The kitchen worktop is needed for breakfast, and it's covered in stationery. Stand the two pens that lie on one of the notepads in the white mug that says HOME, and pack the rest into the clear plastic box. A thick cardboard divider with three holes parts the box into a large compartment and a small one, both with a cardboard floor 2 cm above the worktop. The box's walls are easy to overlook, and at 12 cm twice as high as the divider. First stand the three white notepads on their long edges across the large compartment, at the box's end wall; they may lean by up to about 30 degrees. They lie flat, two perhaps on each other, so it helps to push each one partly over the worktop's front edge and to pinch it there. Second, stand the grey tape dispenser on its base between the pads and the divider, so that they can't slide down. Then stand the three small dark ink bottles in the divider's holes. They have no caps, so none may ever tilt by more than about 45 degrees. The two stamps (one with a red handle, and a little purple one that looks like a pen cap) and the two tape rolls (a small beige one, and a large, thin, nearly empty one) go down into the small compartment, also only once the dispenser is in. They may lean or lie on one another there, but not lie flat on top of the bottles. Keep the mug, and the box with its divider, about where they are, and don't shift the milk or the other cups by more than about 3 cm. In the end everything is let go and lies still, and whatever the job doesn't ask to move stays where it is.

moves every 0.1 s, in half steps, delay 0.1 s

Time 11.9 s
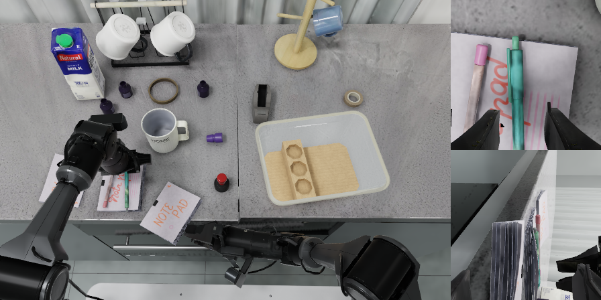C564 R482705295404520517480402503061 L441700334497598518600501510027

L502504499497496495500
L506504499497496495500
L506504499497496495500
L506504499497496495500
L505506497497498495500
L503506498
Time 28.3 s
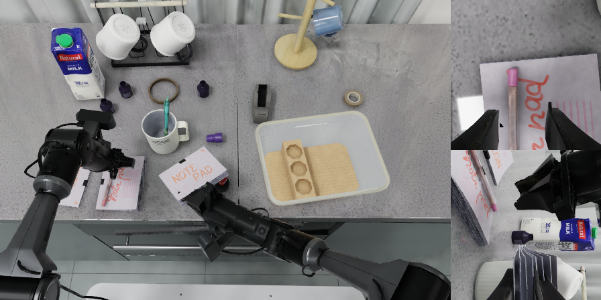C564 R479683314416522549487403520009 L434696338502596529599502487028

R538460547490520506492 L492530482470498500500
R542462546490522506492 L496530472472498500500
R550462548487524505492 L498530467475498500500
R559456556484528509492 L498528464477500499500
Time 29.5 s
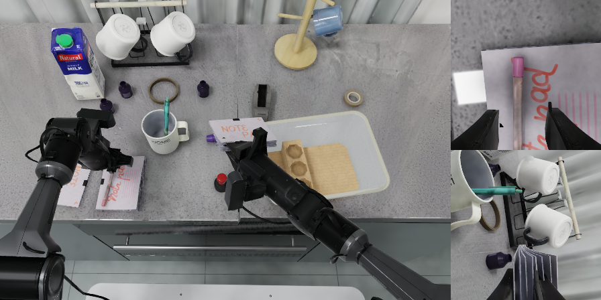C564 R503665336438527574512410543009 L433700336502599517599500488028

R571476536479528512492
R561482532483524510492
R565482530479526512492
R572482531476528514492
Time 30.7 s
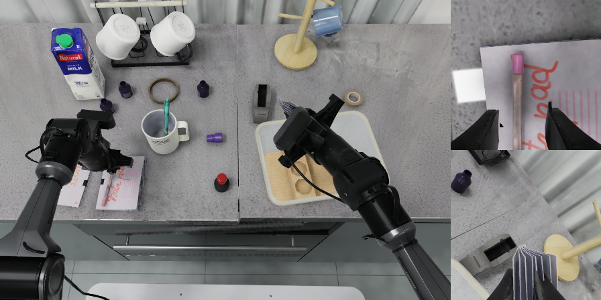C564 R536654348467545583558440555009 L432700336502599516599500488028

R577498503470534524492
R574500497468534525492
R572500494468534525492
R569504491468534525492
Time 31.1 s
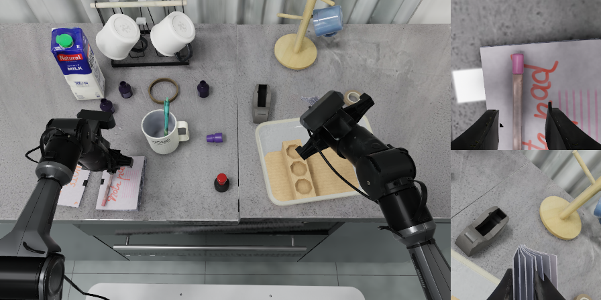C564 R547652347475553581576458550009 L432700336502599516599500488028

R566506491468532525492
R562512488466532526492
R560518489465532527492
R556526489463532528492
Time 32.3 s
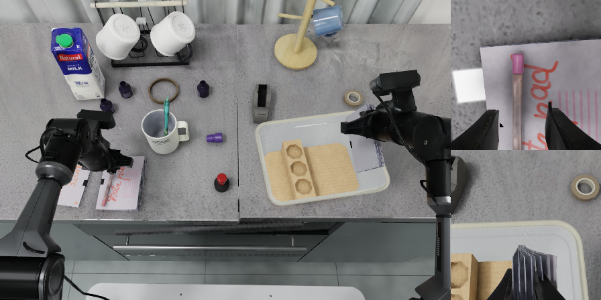C564 R572658345486578561599505515009 L432700336502599516599500488028

R515608510464500497492
R518608508466498496492
R517600506469498494492
R518590504475498496492
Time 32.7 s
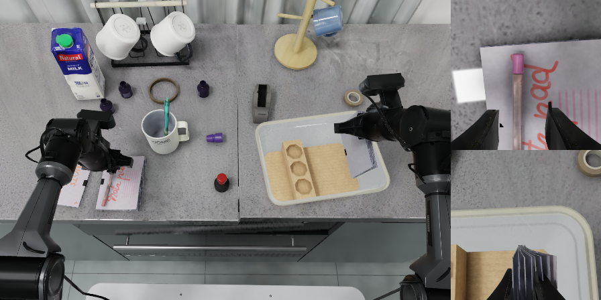C564 R573670348487585550599507515009 L432700336502599516599500488028

R519578501481498495492
R518568499484498495492
R517562497485498497492
R515550494485498497492
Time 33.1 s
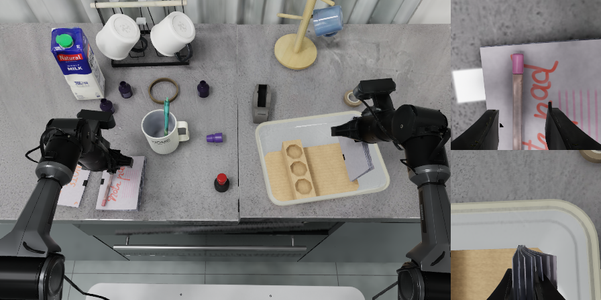C564 R575679350488588546599506515009 L432700336502599516599500488028

R512546489485498497492
R509544483486500499492
R508546482486500499492
R508546482486500499492
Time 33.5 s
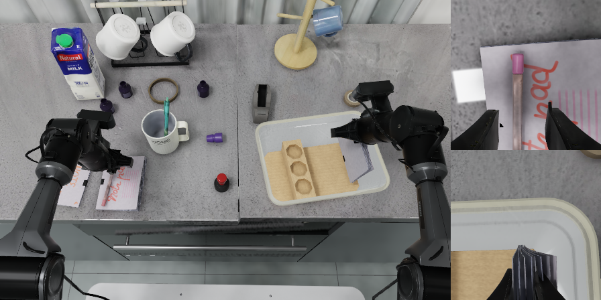C564 R576682351488589545599506515009 L432700336502599516599500488028

R510544481486498499492
R510542481486498499492
R508536482486498499492
R505530484487498501492
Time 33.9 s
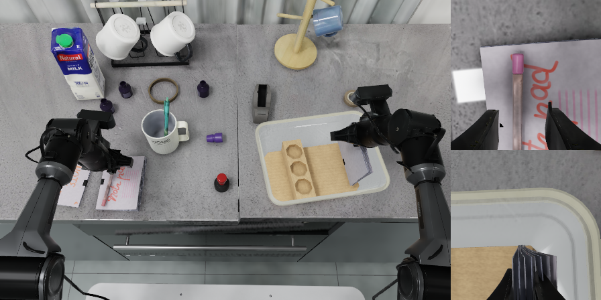C564 R576685350488589544599506514009 L432700336502599516599500488028

R505528484487498501492
R505528484487500501492
R503528485487500501492
R503524485487500501492
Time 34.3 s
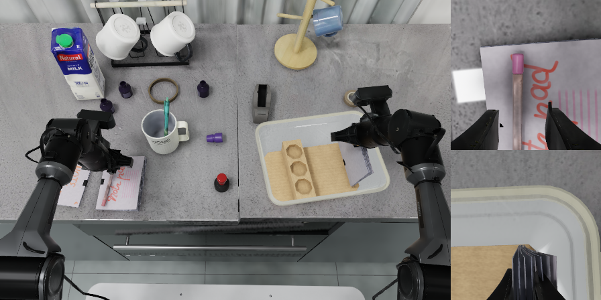C564 R577686350489590543599506514009 L432700336502599516599500488028

R501518486489498501492
R500510488493498499492
R501504493
hold
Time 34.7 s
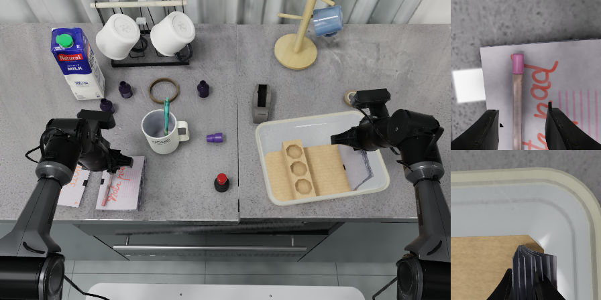C564 R577689349488591539599507514009 L432700336502599516599500488028

hold
hold
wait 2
R500500500500500500514 L500516516
R500500500500500500506 L501532534
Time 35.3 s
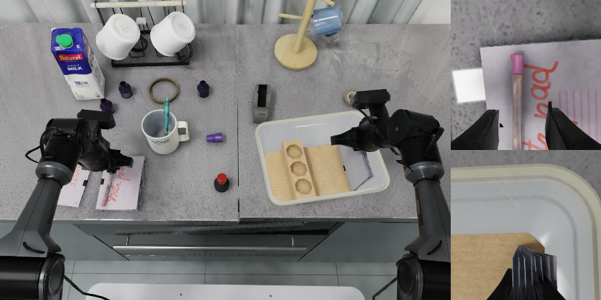C564 R577689348488592538599507515010 L432700336502599516599500488028

L499544539500502500500
L500544537
R506484499 L499538523503502501500
R513468495497500499500 L500534509500500500500
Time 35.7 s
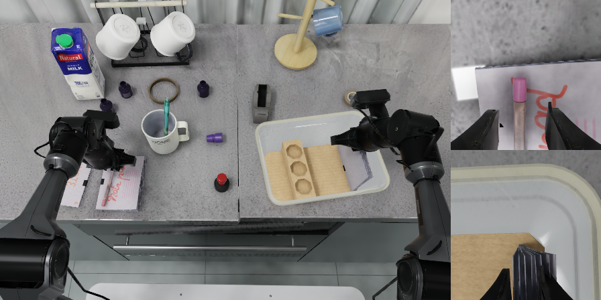C564 R577689348488592538599507515015 L432707340502599514599500487028

R519440501504500500500 L501524502
R520420507513500499500 L501512502
R489422504525490495504 L500504504503500501472
R458426498532478491500 L500504504503500501472
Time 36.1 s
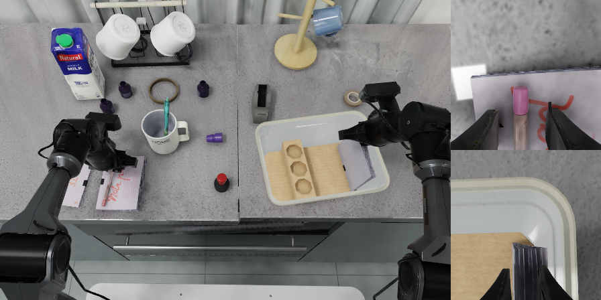C564 R579682348489591539599506515015 L432710340502599513599500487028

R456446499526480493500 L499506503501500502485
R442460494525474491507 L499504503501500502493
R431470488525470488507 L499504503501500502493
R444476490522476490500 L498504501500500500493
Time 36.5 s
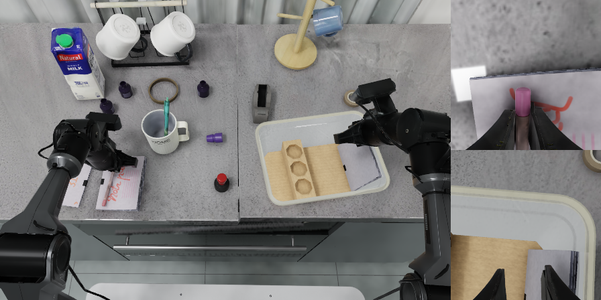C564 R573674346487587548596499528023 L432710340502599514599500487008

R440474488525472488505 L498504501
R437472482527470487505 L499504503
R449476487524476489500
R443472484526474490500
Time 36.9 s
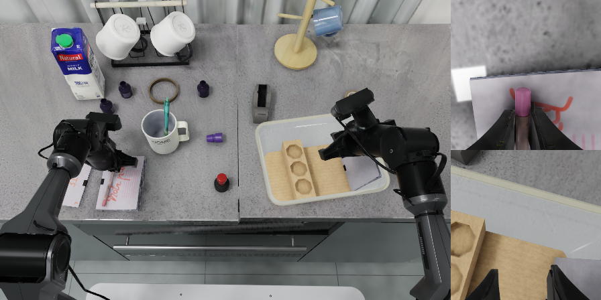C564 R562671342483583554590490543029 L432710340502599514599500486008

R438470480528470489500
R454474487525476491500
R448472481526472493507
R443472477529470491507
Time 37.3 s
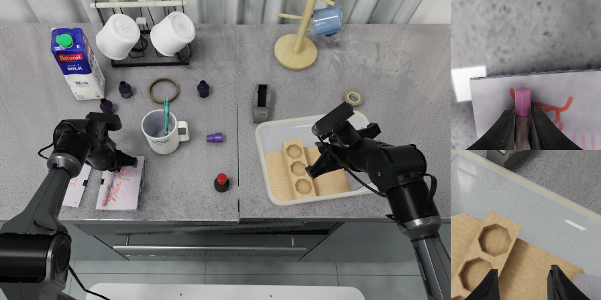C564 R553668336478578558581481556030 L432710340502599514599500486008

R454476484526478493500
R452472479528474493500
R449472474530470492500
R440470463535464492507
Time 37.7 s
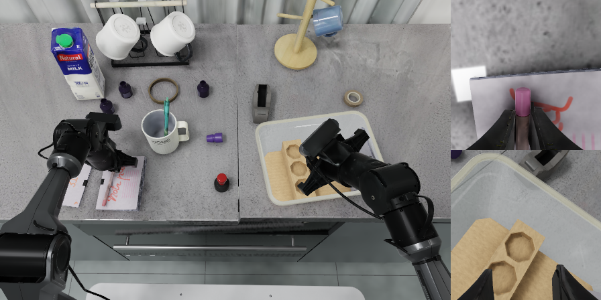C564 R546666330472574562570472565035 L432710340502599514599500486008

R435470458537462493507
R439472456540462494508
R441476455541462495505
R444480453542462497508
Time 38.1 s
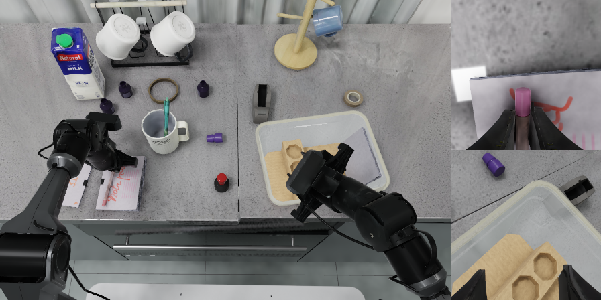C564 R536664320461566565553458574044 L432710340502599514599500486008

R447482454540462498506
R461482476532474500500
R466486480529478502506
R470490483525480504506
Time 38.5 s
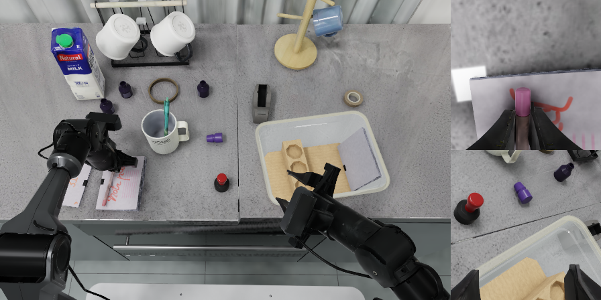C564 R530664310450557565537446576052 L432710340502599514599500486008

R469494481524480502500
R471492484523484503500
R475488496517490506500
R480486502515492506500
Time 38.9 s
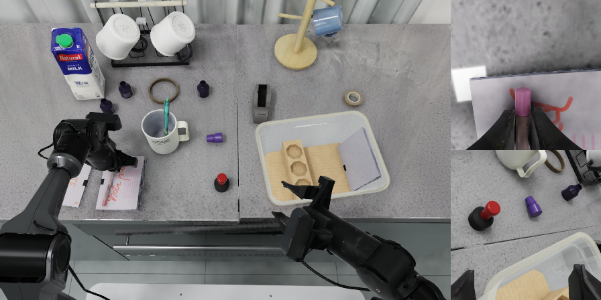C564 R528666304444553564528440575056 L432710340502599514599500486008

R481488504511494508500
R480490502511494508500
R479492500511494508500
R478490498510492506500
